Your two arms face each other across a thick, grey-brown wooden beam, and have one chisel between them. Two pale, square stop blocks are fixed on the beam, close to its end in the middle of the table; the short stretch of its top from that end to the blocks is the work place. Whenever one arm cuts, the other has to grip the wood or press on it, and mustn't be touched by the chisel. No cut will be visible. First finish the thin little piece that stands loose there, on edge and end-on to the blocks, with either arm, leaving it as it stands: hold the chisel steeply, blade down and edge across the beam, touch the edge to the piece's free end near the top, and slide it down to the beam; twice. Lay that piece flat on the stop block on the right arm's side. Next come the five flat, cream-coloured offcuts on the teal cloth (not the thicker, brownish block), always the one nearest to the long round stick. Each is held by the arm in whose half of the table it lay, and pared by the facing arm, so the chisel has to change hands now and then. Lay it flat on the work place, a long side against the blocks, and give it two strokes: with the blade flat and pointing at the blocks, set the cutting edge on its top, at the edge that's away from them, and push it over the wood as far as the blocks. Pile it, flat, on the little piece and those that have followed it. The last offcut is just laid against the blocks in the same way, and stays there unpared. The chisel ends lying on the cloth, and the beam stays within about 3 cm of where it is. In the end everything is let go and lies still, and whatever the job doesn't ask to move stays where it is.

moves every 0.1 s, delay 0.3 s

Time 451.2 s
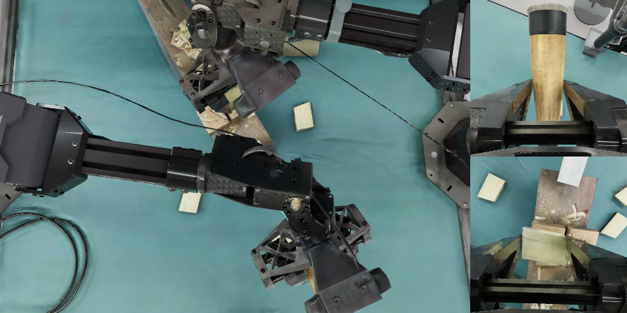C579 R506661303521594474421501439046 L534656234525583450409504460032

R495502491 L500496501
R496502490 L500496501
R497503490 L500497501
R498504489 L500497501
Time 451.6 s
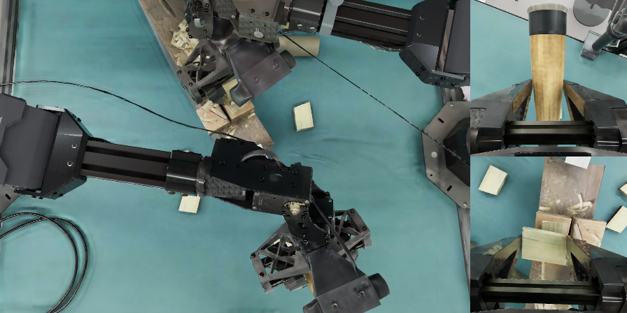C579 R505663306522594473421501439046 L534656233525583450408504461032

R499504488 L500498501
R499501488
R500499488
R500499488
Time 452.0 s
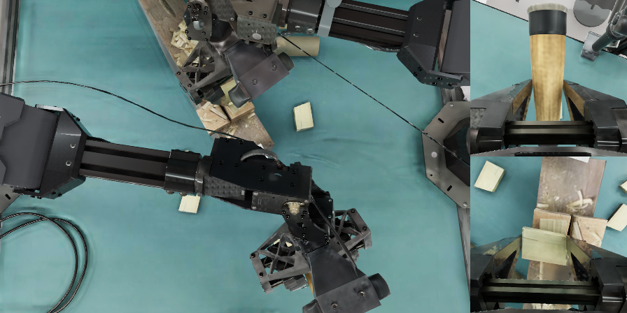C579 R504665307521594473421500439046 L534655233526583450408505461032

R500499488
R500499488
R500499488
R500499488
R500498488
R500499488
R500499494499498500517
R500499500499498500517
R500499499499498499514
R499497495
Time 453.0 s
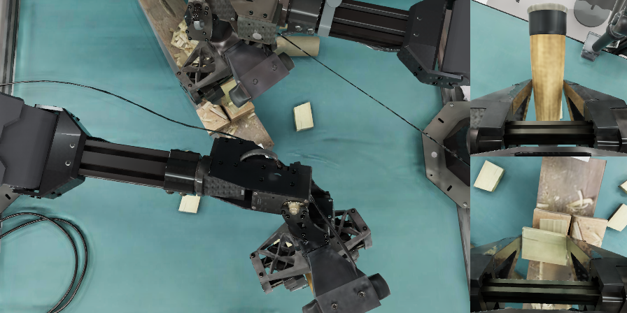C579 R504665307520594473421500439047 L534655233526583450408505461032

R497490489
R497484488
R496472488500498502500
R497464488
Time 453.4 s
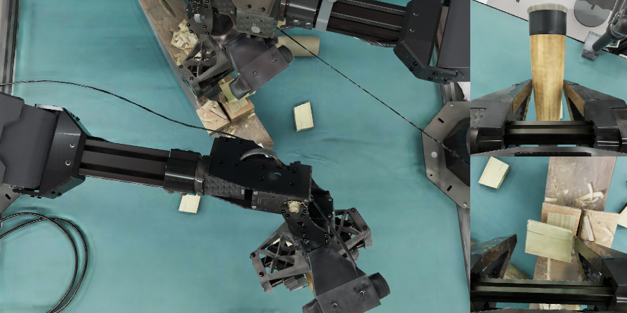C579 R505666310522594473421501439061 L534655233526583450408505461032

R501470484501505501500
R504479481503512500500
R508487478504517500500
R511493475504519501500
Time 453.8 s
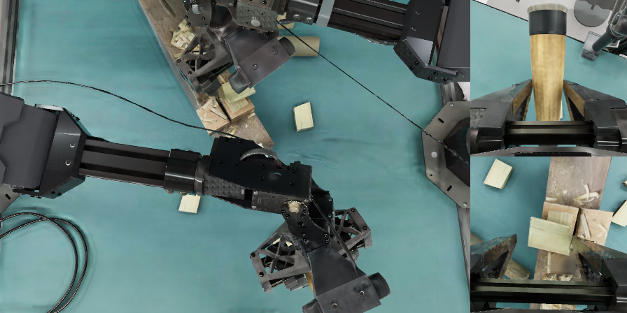C579 R505661310522594473420502440061 L534655233526583450408505461032

R514495473503519502500
R515496471502519502500
R516496471502519502500
R517496471502519502500
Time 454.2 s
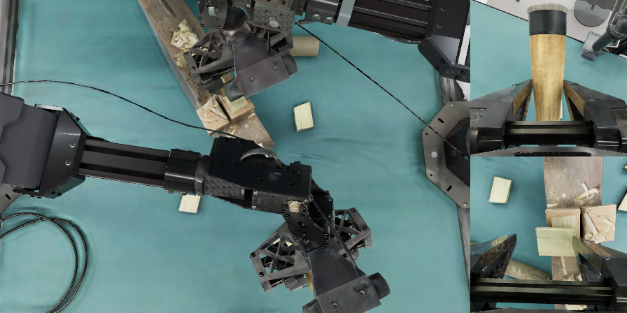C579 R509661308518595474408506462061 L534655233526583450408505461032

R517496471501519503500
R517497472500519503500
R517497474500519503500
R517498475500519503500
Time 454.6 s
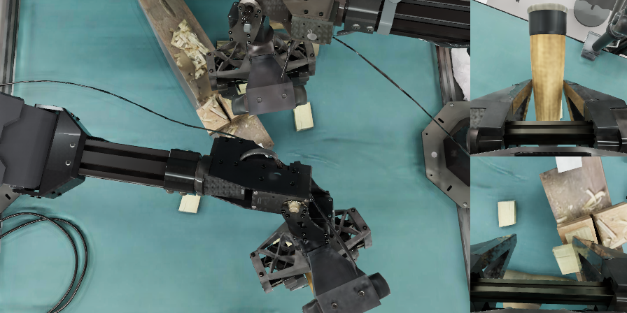C579 R515662304510596474401507489061 L534655233526583450408505461032

R516499477499519504500
R515500478499520504500
R513501480498520504500
R512502483498520504500
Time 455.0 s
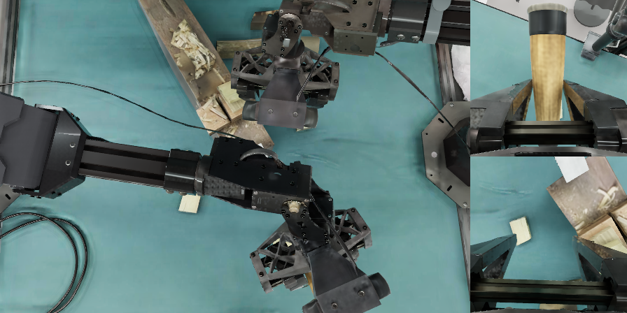C579 R521664300502597474401506513061 L534655233526583450408505461032

R511503486498520504500
R509504488498520504500
R508506491498521503500
R507507494498521503500
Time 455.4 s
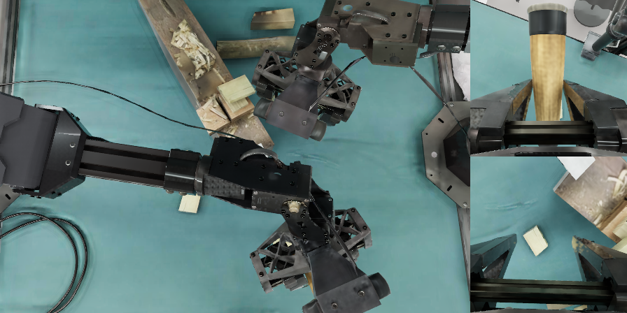C579 R528666298491596475409502542061 L534655233526583450408505461032

R506508497497521503500
R505508498497521503500
R504509500498522503500
R504511501498522503500
